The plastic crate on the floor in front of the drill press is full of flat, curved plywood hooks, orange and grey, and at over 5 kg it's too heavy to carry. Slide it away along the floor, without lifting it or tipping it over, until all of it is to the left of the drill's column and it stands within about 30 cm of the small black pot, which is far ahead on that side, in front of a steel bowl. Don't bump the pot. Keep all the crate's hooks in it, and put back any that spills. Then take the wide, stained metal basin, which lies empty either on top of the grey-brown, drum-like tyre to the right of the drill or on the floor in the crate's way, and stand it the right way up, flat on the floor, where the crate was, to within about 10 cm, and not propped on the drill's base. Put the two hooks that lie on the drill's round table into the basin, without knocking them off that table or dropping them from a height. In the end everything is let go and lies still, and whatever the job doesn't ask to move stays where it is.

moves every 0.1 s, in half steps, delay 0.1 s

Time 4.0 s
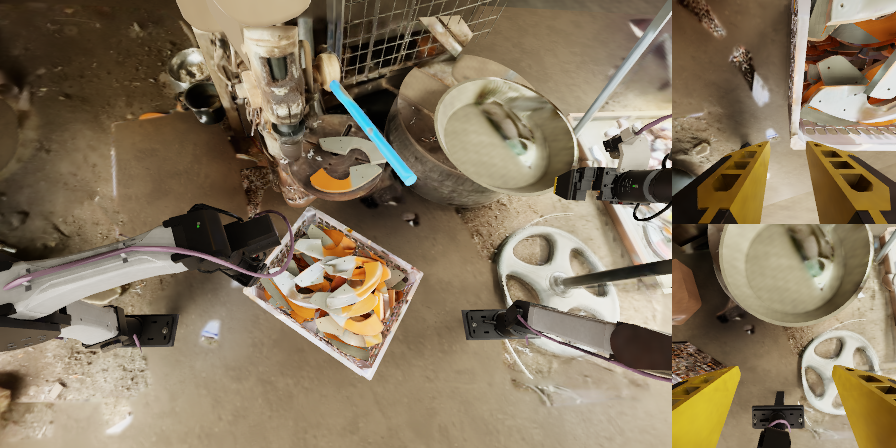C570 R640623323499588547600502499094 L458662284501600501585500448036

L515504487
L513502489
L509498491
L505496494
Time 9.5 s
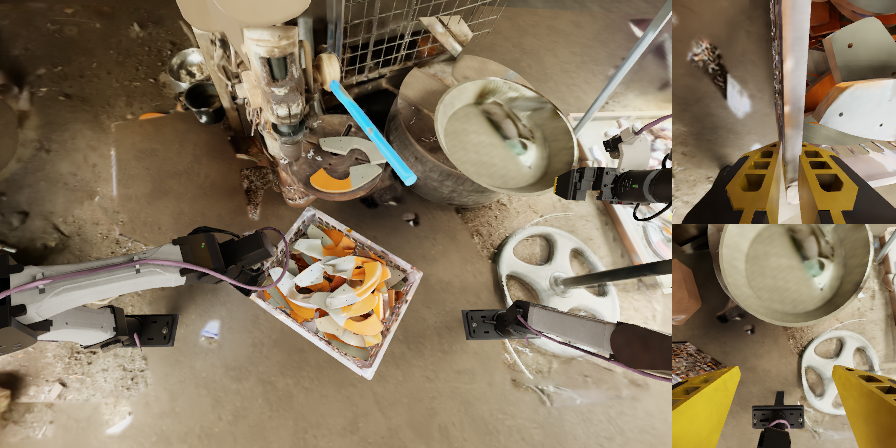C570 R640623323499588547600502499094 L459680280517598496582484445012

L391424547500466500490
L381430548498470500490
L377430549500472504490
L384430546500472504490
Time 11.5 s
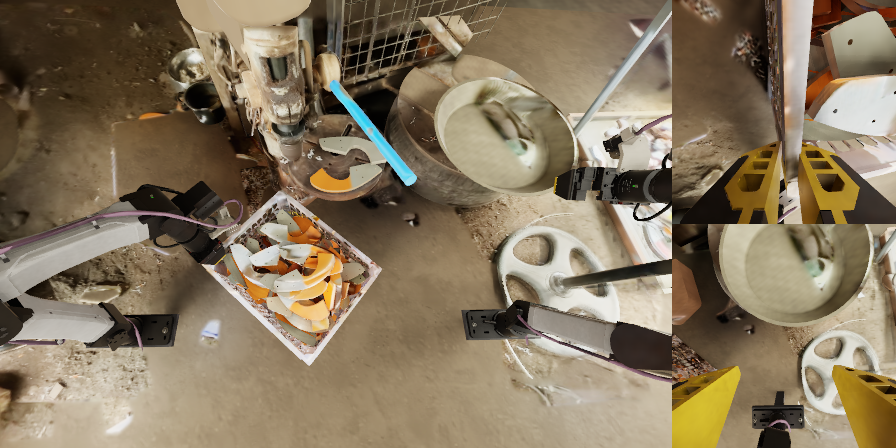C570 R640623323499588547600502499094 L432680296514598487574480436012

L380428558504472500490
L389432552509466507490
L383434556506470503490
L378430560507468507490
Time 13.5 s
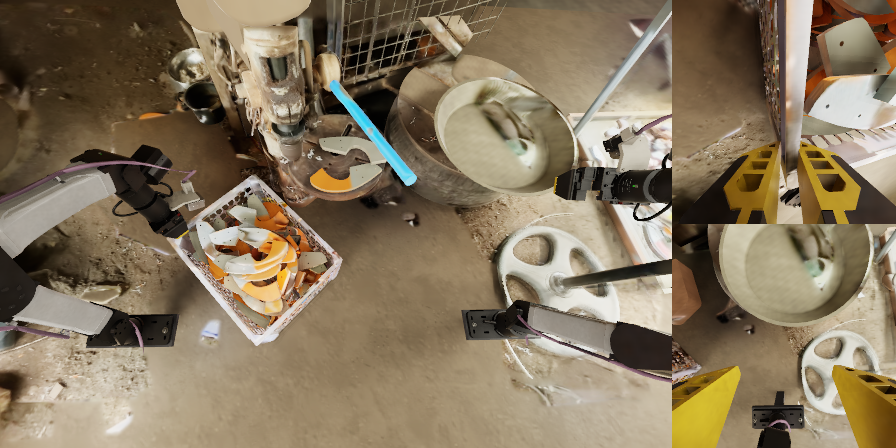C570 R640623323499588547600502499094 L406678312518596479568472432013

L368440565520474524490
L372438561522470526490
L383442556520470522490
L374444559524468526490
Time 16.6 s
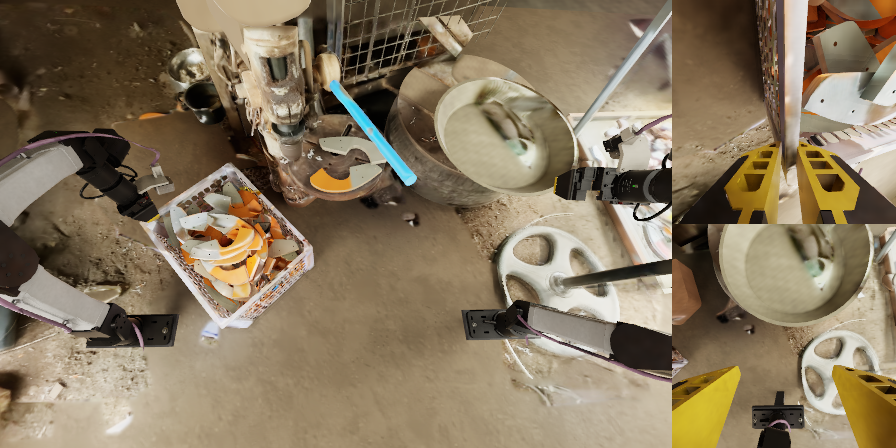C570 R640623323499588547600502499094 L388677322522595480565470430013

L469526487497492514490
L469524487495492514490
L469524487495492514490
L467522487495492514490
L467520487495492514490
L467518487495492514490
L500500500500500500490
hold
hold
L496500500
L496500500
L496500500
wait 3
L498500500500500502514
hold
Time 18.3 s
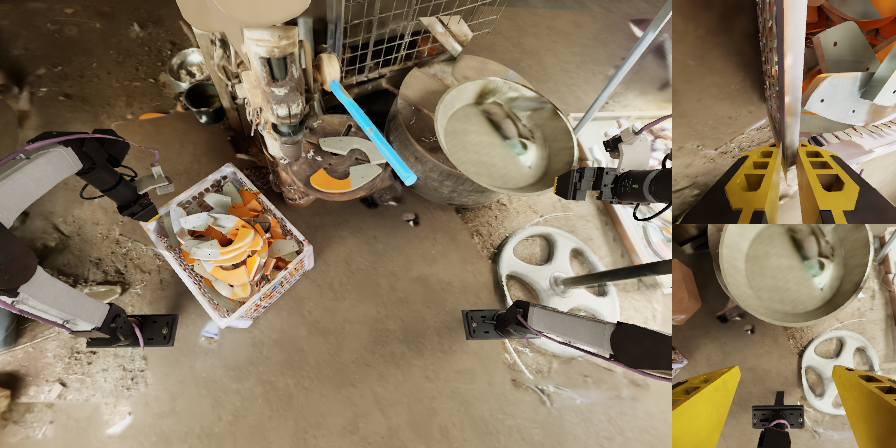C570 R640623323499588547600502499094 L388677322522596481565471430013

hold
L500500500500500498488
L502500500500500498488
L502500500500500498494
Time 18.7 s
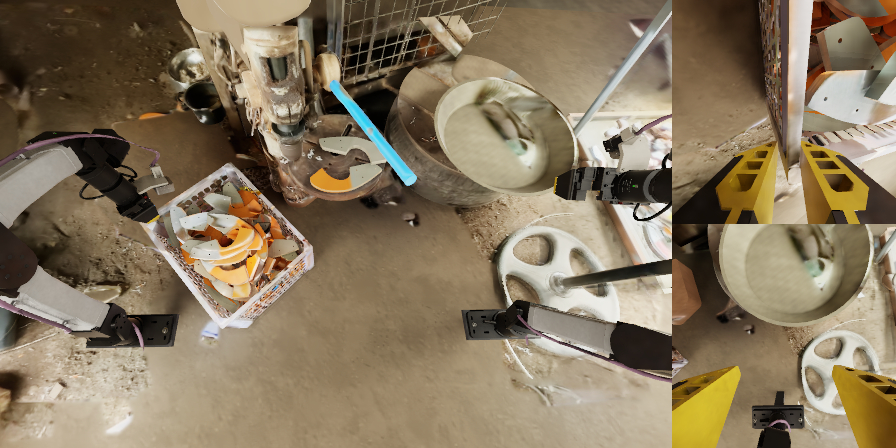C570 R640623323499588547600502499094 L387678322520596481566472430020

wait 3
L500502502511500511500
L498502504522500524500
L496502504533498535500
L493496507541498542500
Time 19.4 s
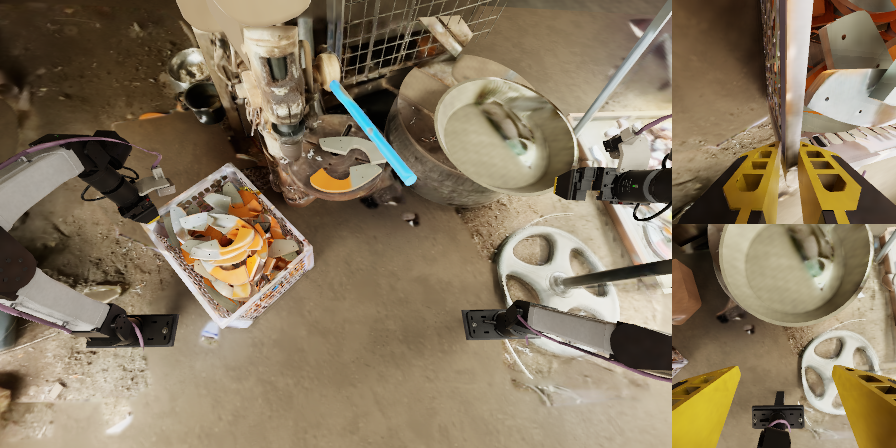C570 R640623323499588547600502499094 L387678321515597484567477429014

L493500509531496531500
L493510509521494518500
L493512507511494509500
L496516504508496505500
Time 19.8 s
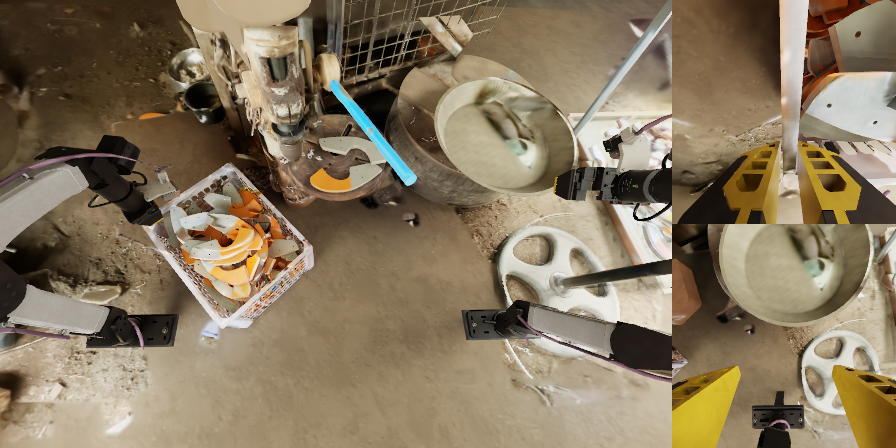C570 R640623323499588547600502499094 L387679322502600496568496427014

L498516502506498505500
L498518500
L498518500
L500522498
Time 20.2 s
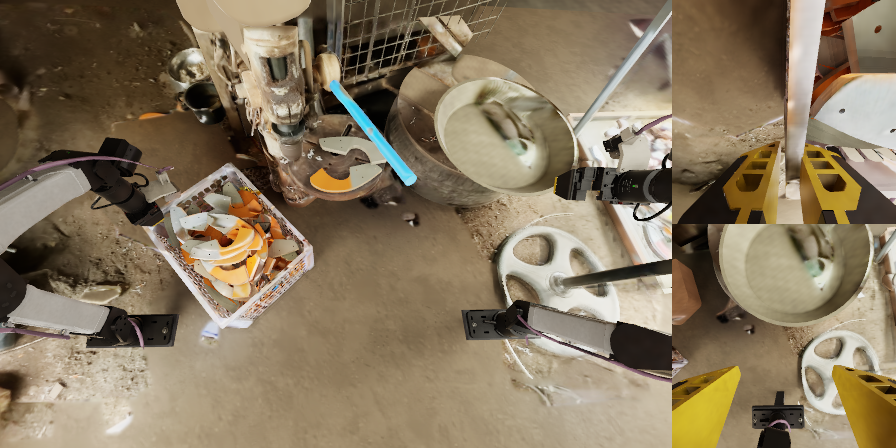C570 R640623323499588547600502499094 L386680322501600498570498428014

L500524496
L500524496502500502486
L500524496502500502486
L498524500502496502492
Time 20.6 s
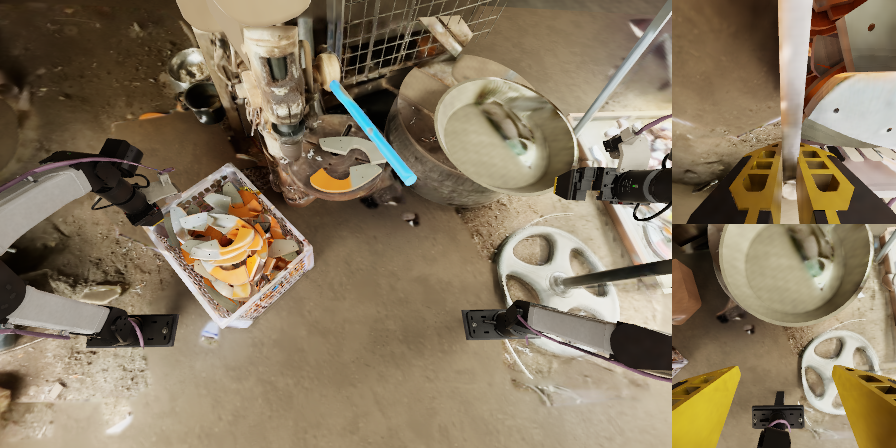C570 R640623323499588547600502499094 L387681322500600498568498427008

L498524500500494500492
L498524500500494500492
L498524500
L498524500
L498524500
L498524500
L498524500
L498524500
L498524500
L498524500
L496502498490492495492
L494480497481490490492
L494458499471488485492
L492442499468484481492
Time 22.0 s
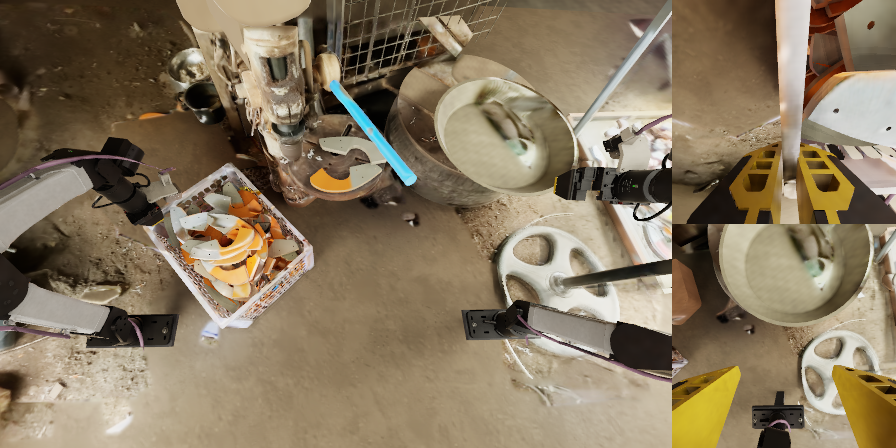C570 R640623323499588547600502498094 L387680322501600493567494426009

L473422516487480491490
L455400534508476501489
L441396551520480506488
L430390560524482506488
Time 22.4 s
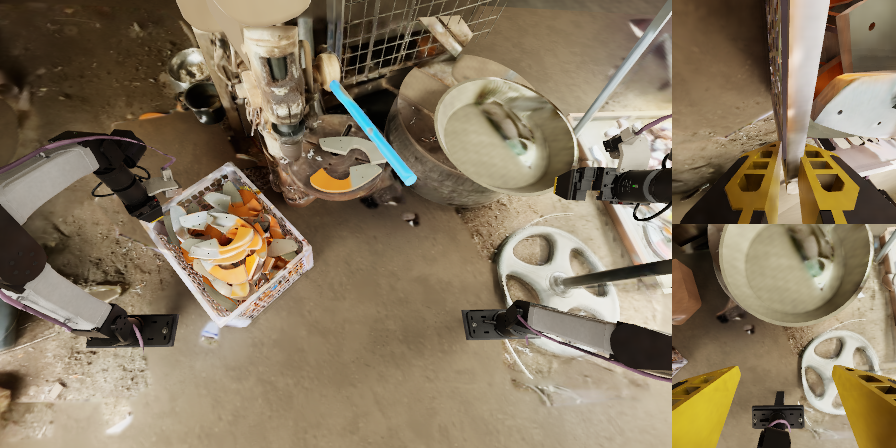C570 R640623323499588547600502498094 L387680323505598479567481428012

L422388561528482506488
L422390559528480504490
L424390542530474507490
L417390555532478505490
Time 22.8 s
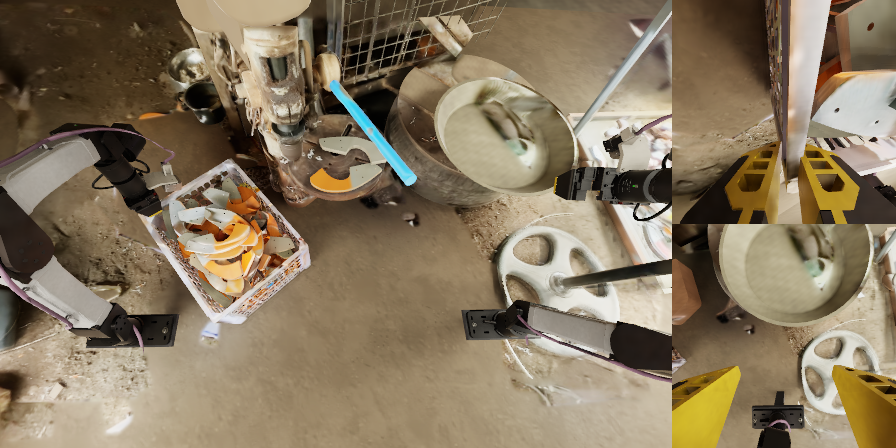C570 R640623323499588547600502498094 L385680328505597477564480426013

L413390559534478505490
L427392550532478505490
L424384547534474505490
L418384561536478505490
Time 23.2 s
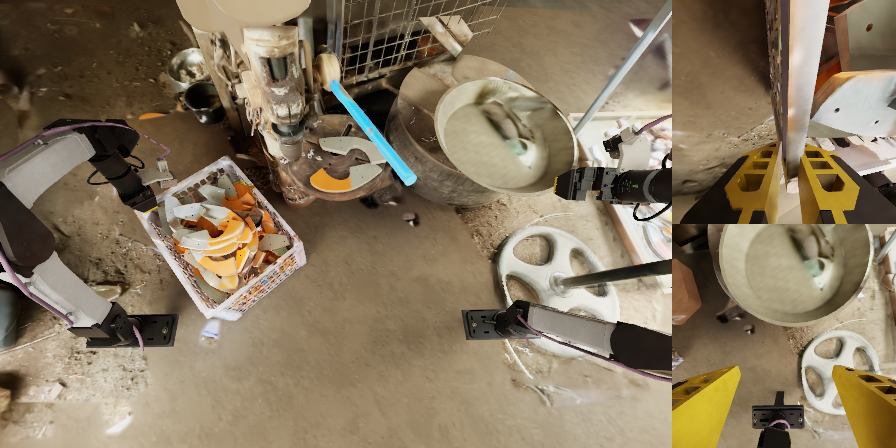C570 R640623323499588547600502498094 L381680331505597478563480425013

L426390548536476505490
L425386552536478505490
L430380544536474505490
L421380555538476503490
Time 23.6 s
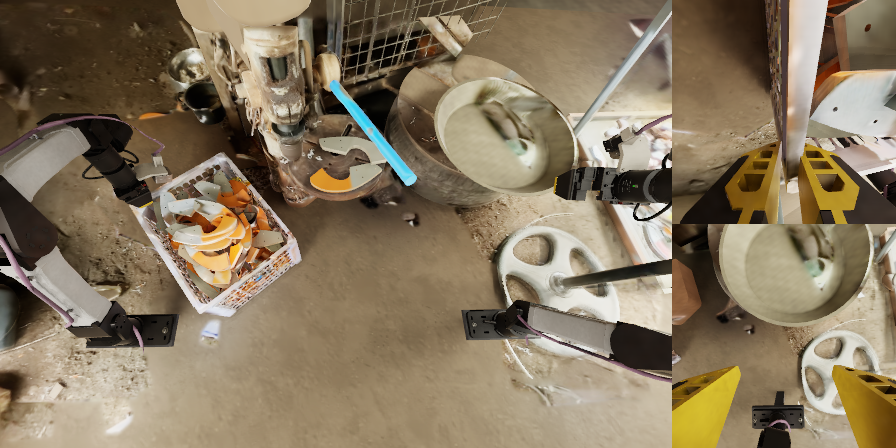C570 R640623323499588547600502498094 L377680334505597478562480424012

L428386546538476503490
L430386546538474503490
L424386547540474504490
L420384547542470504490
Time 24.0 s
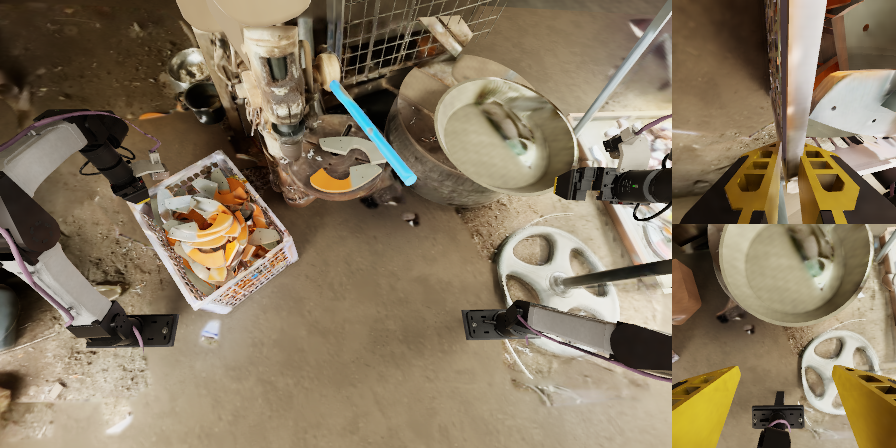C570 R640623323499588547600502498094 L375680336506597478561479424013

L428390546540474504490
L419390551542474504490
L415386557544474502490
L415388557544474502490
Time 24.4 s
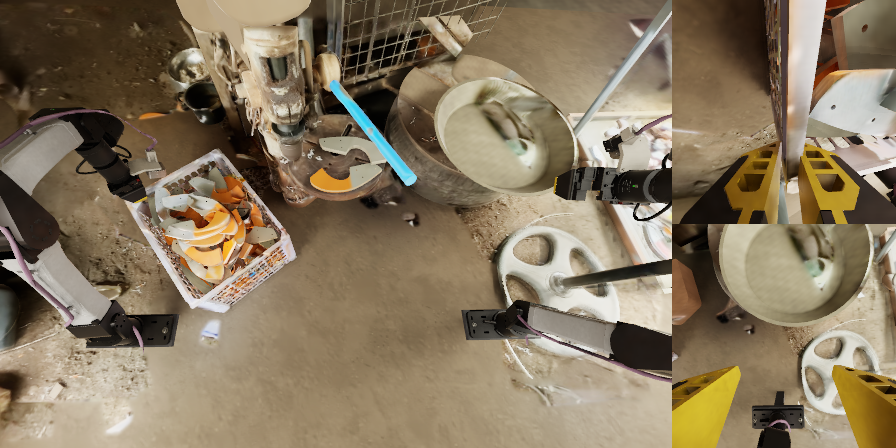C570 R640623323499588547600502498094 L373680337507597478562479424013

L423392551544474504490
L423394551544472504490
L419394551546470504490
L413394557546472502490
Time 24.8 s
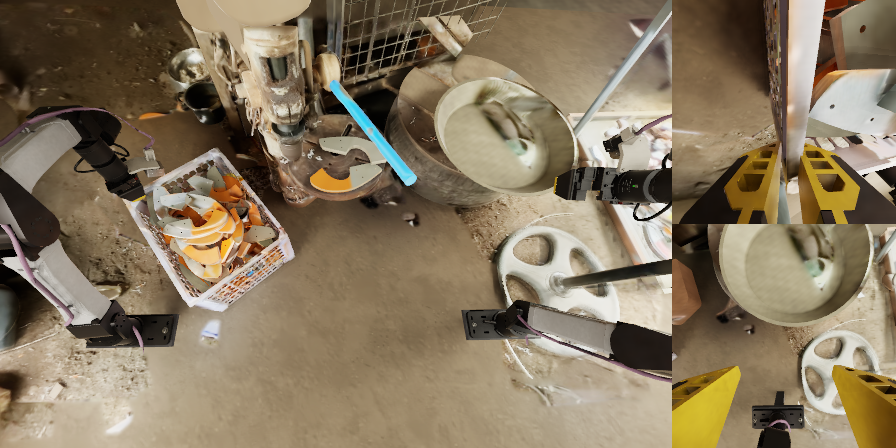C570 R640623323499588547600502498094 L372680338508597478561478424013

L415398557546472504490
L408396562548472504490
L402394562550470504490
L410402560548472504490
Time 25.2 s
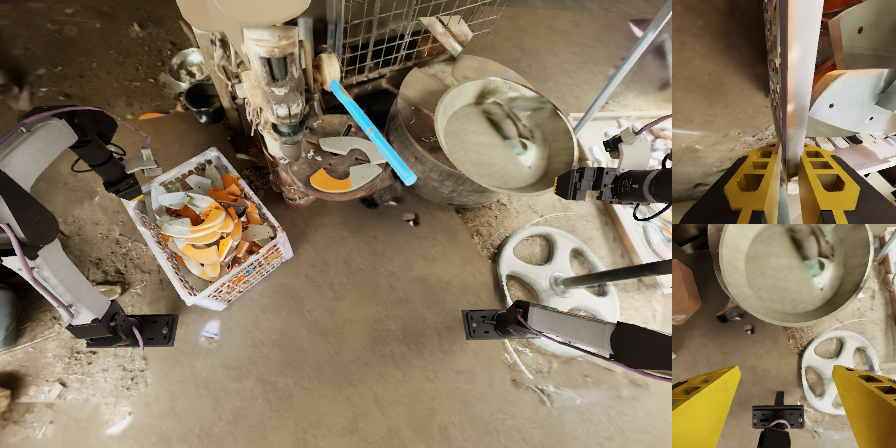C570 R640623323499588547600502498094 L371680338509597479561478424013

L404400562548470504490
L400398563550468504490
L410404562548470504490
L404406562550470504490
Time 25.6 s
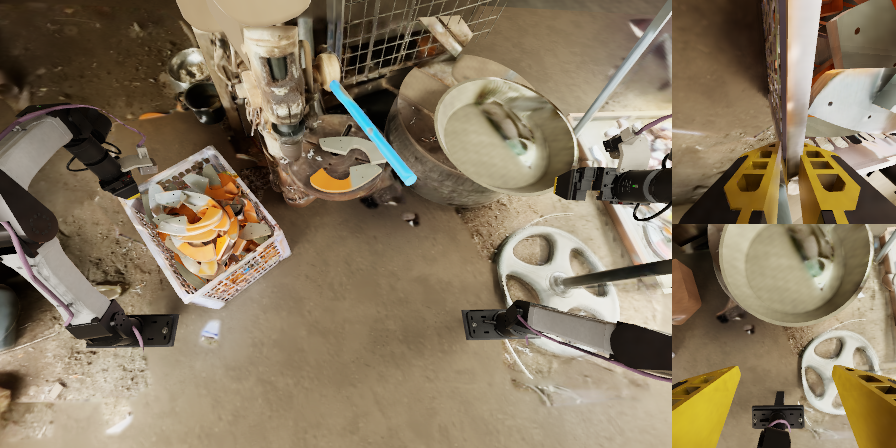C570 R640623323499588547600502498094 L368680340511597479561477425013

L414408561548472506490
L410408560550468506490
L406410562548468504490
L408414562548470504490
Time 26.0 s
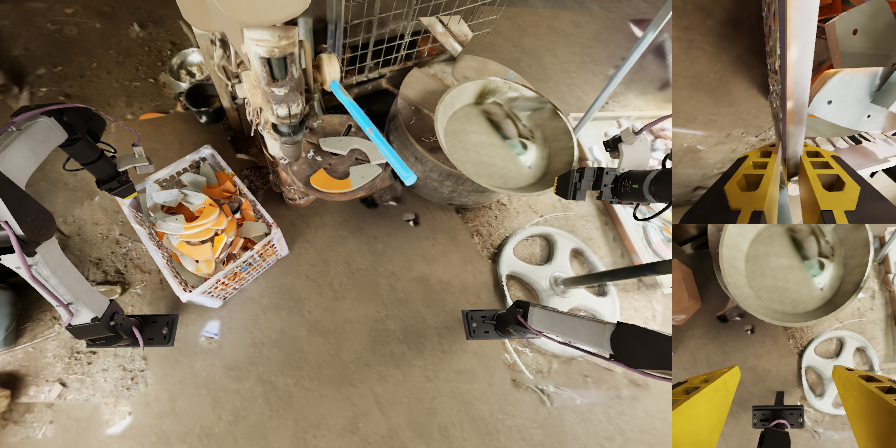C570 R640623323499588547600502498094 L367680340512597480562477425013

L400412561548468504490
L404414560548468504490
L398414561548468504490
L404416560548468506490
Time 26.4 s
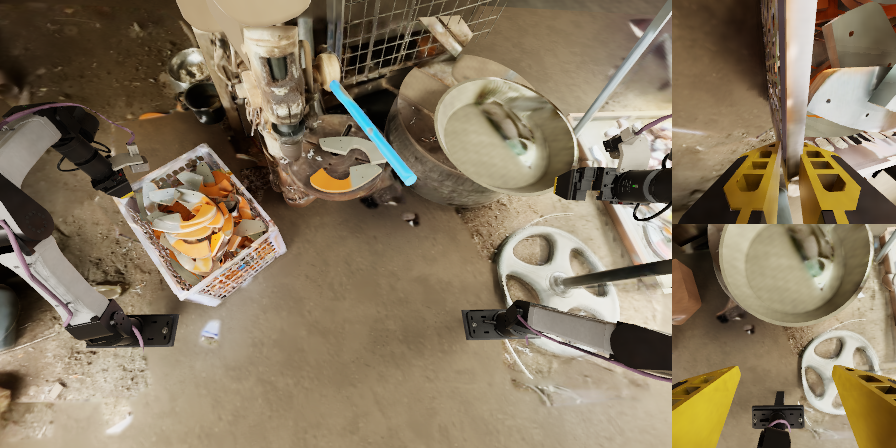C570 R640623323499588547600502498094 L364680340515597481562476425014

L398416561548466506490
L404418562548468506490
L400418563549464508490
L394420565550464506490
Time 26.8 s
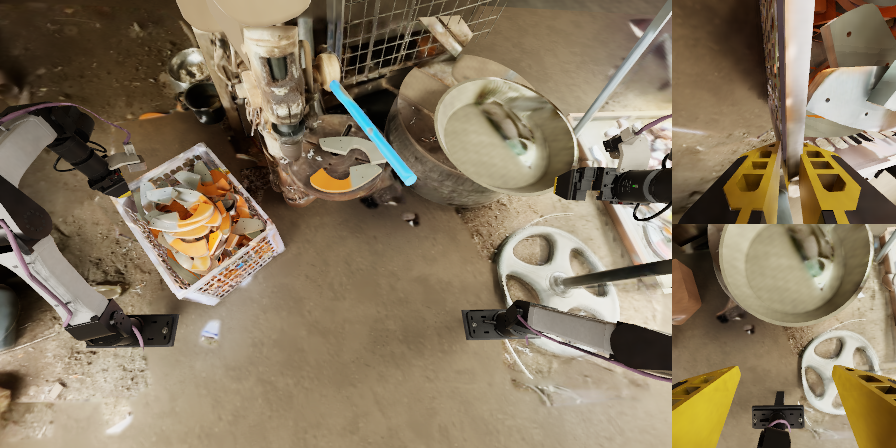C570 R640623323499588547600502498094 L363680341517597482562475425014

L398424563548466506490
L390422563550464506490
L394426561549464508490
L388424562550462506490
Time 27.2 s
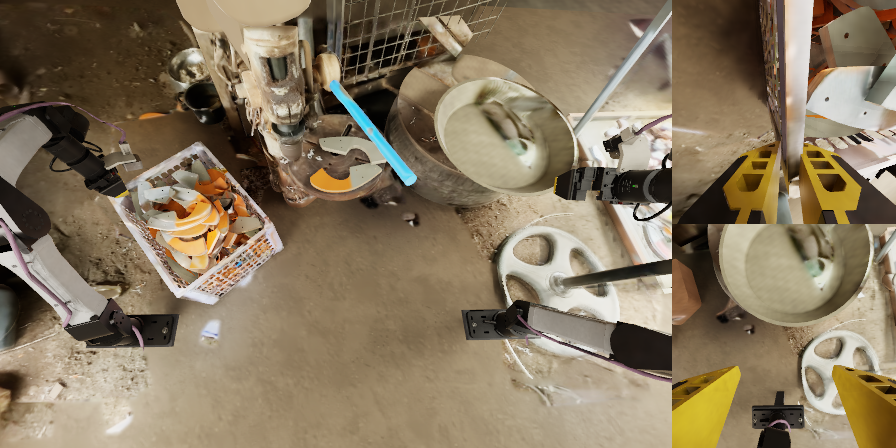C570 R640623323499588547600502498094 L361680341519597483562474426014

L384426566551460509490
L392430565549462508490
L386430562549462508490
L390432563549462508490
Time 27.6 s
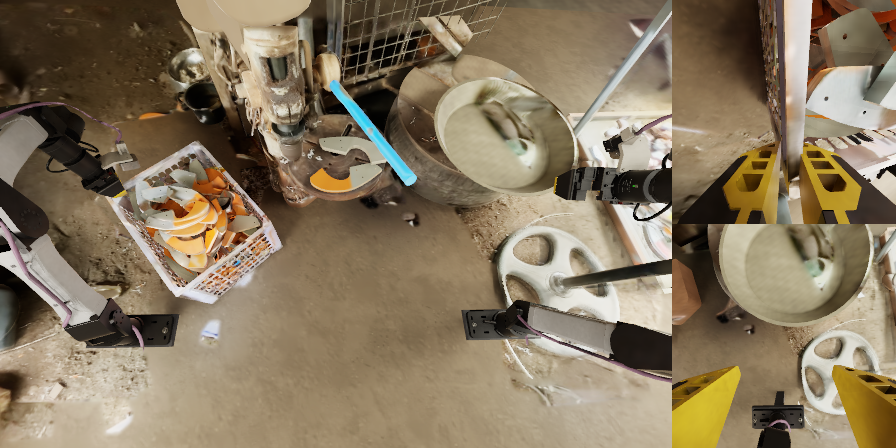C570 R640623323499588547600502498094 L359680341521596484563474427014

L386432564551460511490
L382430564549460508490
L384432562549460508490
L386430562549462510490
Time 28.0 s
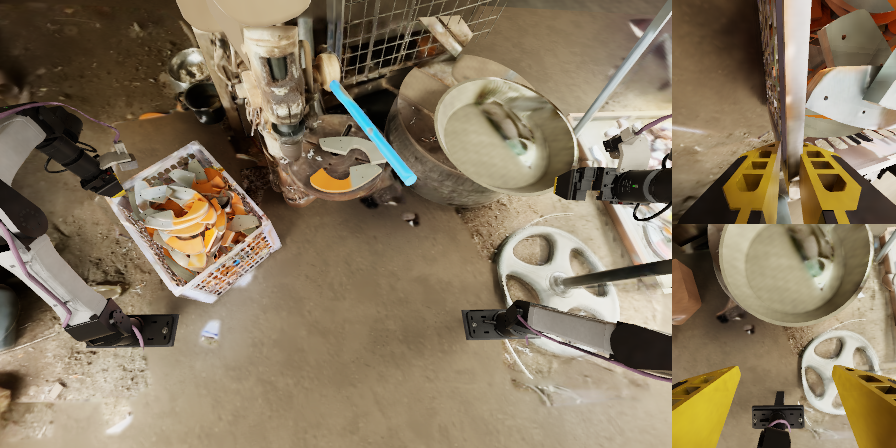C570 R640623323499588547600502498094 L358680341522596484563474427014

L382428564549460510490
L388430562549462510490
L380428560549460510490
L384428560549460512490
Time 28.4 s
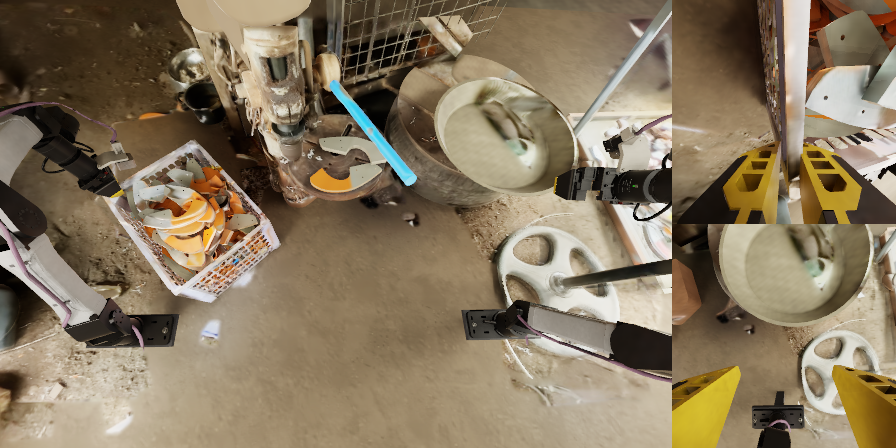C570 R640623323499588547600502498094 L358680341523596484563473427014

L388428560547462512490
L382424564551458513490
L390426563549462512490
L382424558547460512490
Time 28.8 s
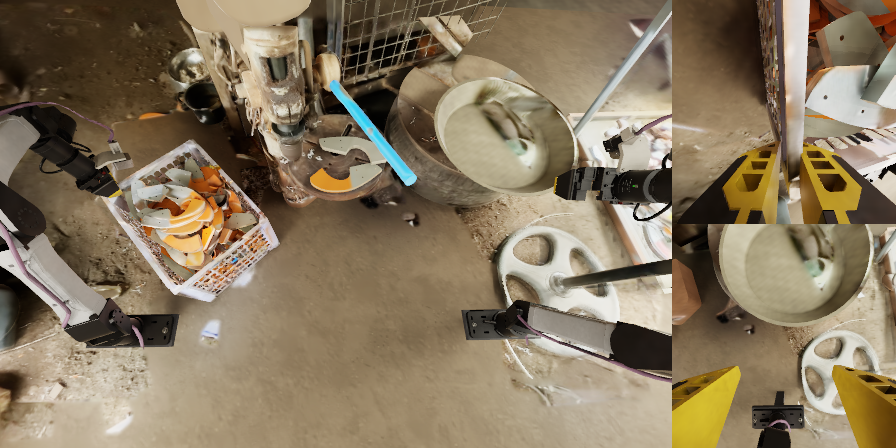C570 R640623323499588547600502498094 L356680341524596485564473428014

L386424558547460512490
L390424559547462512490
L382420562551458515490
L388422560549460514490
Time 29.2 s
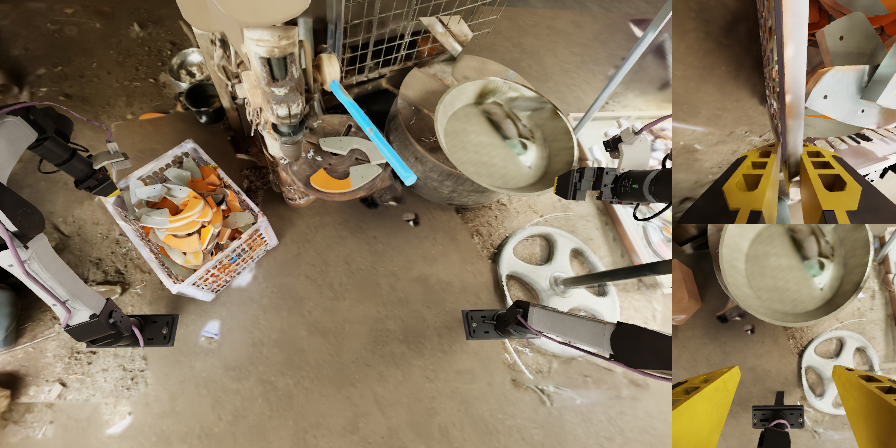C570 R640623323499588547600502498094 L355680341524596485564473428014

L392424559547462514490
L385420556547460514490
L389420554547462514490
L391420555547462514490
